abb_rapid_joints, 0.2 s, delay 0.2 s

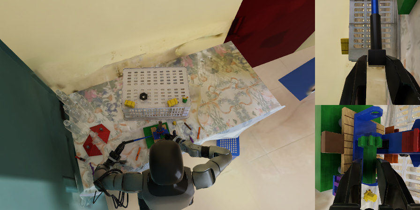R joints -47 -52 74 -23 -10 28 6, 259 -26 86, 52 59 -62, 70 12 70, 15. L joints -18 61 -62 44 47 -24 80, 225 229 86, 81 -58 3, 4 1 -100, 20. Camera -43 47 1163, 43 -3 -90, -6 -100 0
T_ROB_R: MoveAbsJ [-47.3,-52.1,73.8,-22.6,-10.5,28.3,6.0], vmax, fine, tool0;
T_ROB_R: g_MoveTo 14.8;
T_ROB_L: MoveAbsJ [-18.3,60.9,-62.0,44.4,47.0,-24.4,80.5], vmax, fine, tool0;
T_ROB_L: g_MoveTo 19.9;

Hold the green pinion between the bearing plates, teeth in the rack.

T_ROB_R: MoveAbsJ [-48.4,-50.9,73.4,-19.0,-9.9,26.0,6.3], vmax, fine, tool0;
T_ROB_R: g_MoveTo 0.0;
T_ROB_L: MoveAbsJ [-17.1,61.0,-62.4,45.1,47.3,-24.1,80.7], vmax, fine, tool0;
T_ROB_L: g_MoveTo 0.0;
